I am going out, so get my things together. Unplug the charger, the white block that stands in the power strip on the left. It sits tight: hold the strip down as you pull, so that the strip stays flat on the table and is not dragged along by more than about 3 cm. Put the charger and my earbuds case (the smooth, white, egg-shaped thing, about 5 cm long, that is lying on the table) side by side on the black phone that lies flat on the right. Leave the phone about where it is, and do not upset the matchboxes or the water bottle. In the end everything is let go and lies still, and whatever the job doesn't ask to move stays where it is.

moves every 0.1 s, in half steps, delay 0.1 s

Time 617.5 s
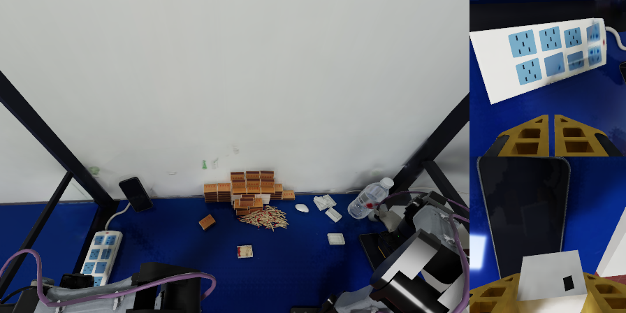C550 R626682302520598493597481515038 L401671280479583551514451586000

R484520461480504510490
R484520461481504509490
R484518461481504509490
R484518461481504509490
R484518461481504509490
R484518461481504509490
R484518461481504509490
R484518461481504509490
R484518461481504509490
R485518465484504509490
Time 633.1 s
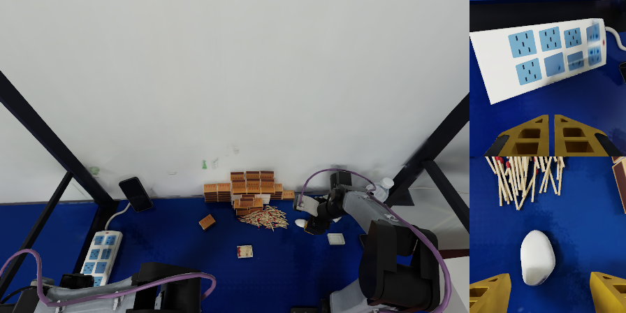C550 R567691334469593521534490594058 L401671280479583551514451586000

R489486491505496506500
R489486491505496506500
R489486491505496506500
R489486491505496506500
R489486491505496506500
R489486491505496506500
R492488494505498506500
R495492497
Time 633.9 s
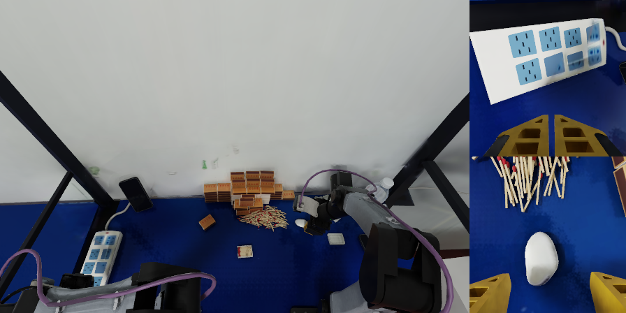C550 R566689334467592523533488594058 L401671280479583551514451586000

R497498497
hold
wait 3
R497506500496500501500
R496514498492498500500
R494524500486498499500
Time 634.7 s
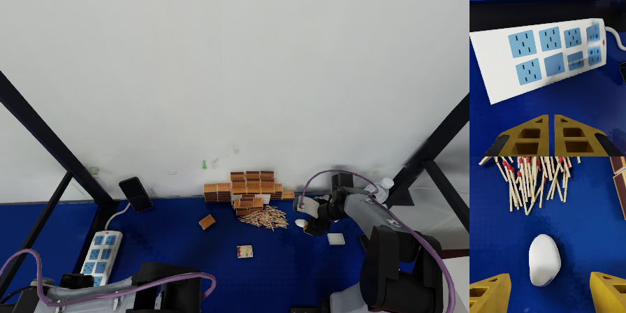C550 R566690333466592522533489594058 L401671280479583551514451586000

R493532498482496500500
R496538501482498500500
R495528507486496499500
R496518514490496498500
R498518515492496497500
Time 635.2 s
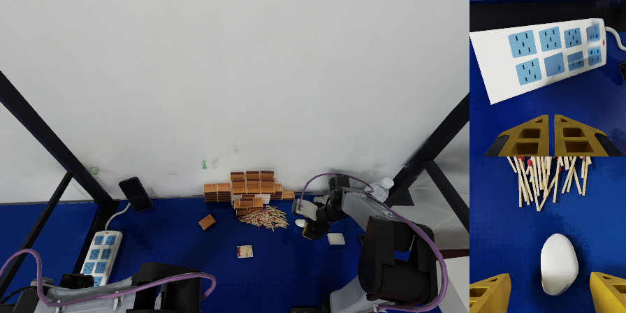C550 R565695331465592514533498595058 L401671280479583551514451586000

R498520515492496497500
R498522513492496497500
R499518514495496497500
R501514516495496497500
R501510516
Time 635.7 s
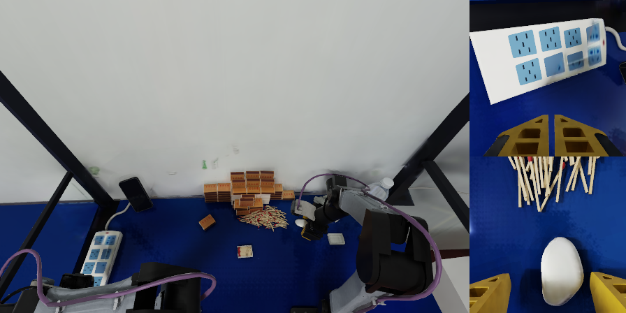C550 R565697331464593510532502595058 L401671280479583551514451586000

R501508516
R501508513
R501508513
R501508513
R501508513
R501508513
R501506510
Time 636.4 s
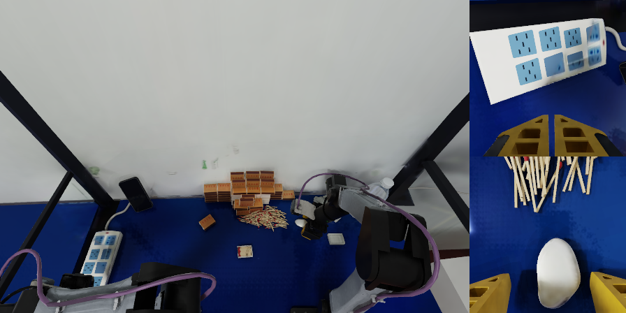C550 R565698332464593510531503595058 L401671280479583551514451586000

R501504504
R504502502
R503502500
R503502500
R504504499
R504504499
R504504499
R504504499
R504504499
R504502499
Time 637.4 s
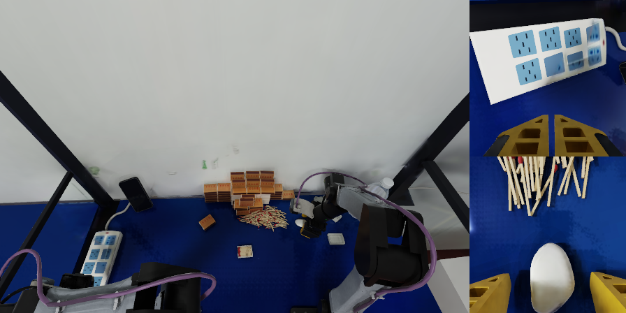C550 R565698333464593509531503595058 L401671280479583551514451586000

hold
hold
hold
hold
R500500500500500500495
R500500500500500500495
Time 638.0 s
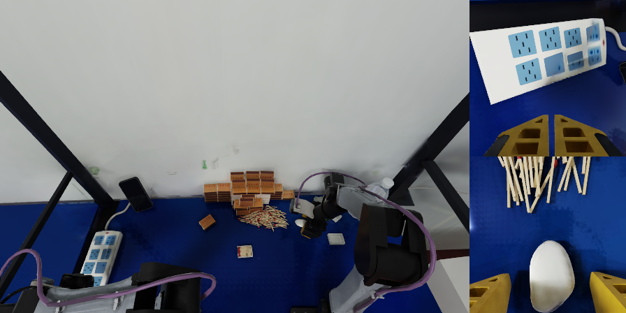C550 R565698333465593509531503595055 L401671280479583551514451586000

R500500500500500500490
R499500501500500500490
R499500501500500500490
R500500500500500500490
R500500500500500500490
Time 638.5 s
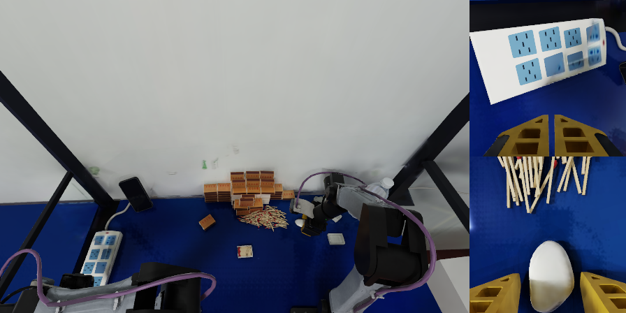C550 R565698333465593509530503595039 L401671280479583551514451586000

R500500500500500500490
R500500500500500500490
R500500500500500500490
R500500500500500500495
R500500500500500500495
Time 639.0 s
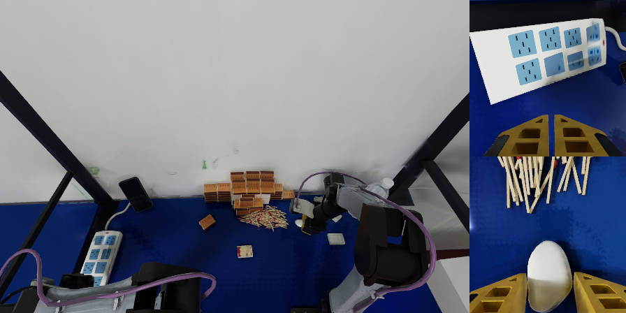C550 R565698333465593509530503595032 L401671280479583551514451586000

R500500500500500500495
R500500500500500500505
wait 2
R500492500503502500500
R501486499506502497500
R503466497513502496500
R506446495519502494500
R509424489527504492500
R512418481532506490500
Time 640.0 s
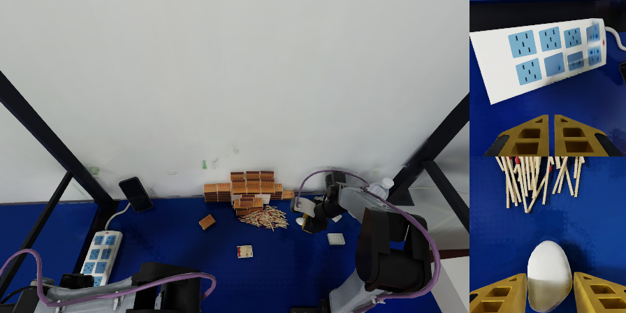C550 R566692334468593516530494595032 L401671280479583551514451586000

R513426470530508492500
R516436464529510493500
R519450467524512494500
R520460471522512494500
R515474481516508497500
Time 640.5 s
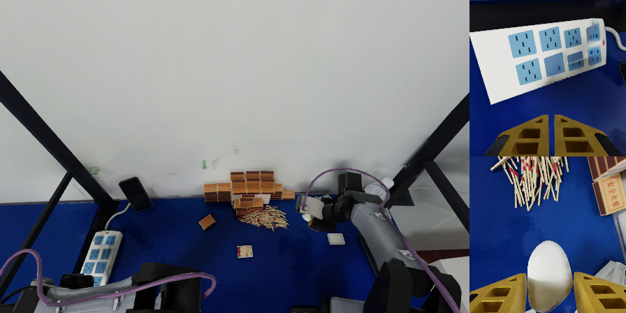C550 R568678330473590535533474591032 L401671280479583551514451586000

R511486485511508498500
R509502489504506499500
R506512489500504500500
R506518492497504503500
R507522493496504504500
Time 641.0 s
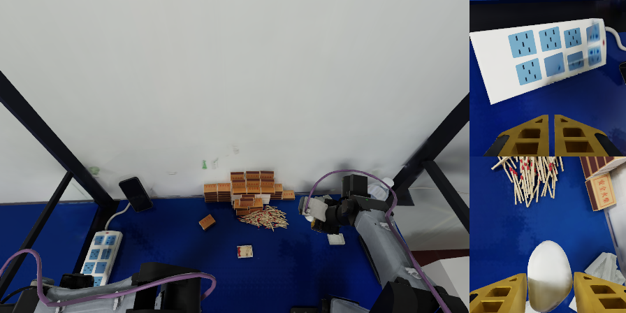C550 R568676329474589537533472590032 L401671280479583551514451586000

R507526493494504503500
R505522493497504503500
R503514495
R503510495
R503510495
